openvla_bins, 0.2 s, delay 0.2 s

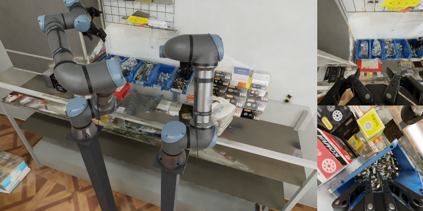R 183 -191 1572, 0 77 64, -82 37 -44, 26. L -371 -402 1336, 18 37 91, 94 20 -27, 87. Camera 978, 0 -76 -65

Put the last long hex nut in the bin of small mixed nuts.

118 116 105 128 128 128 74 128 128 128 128 128 128 255
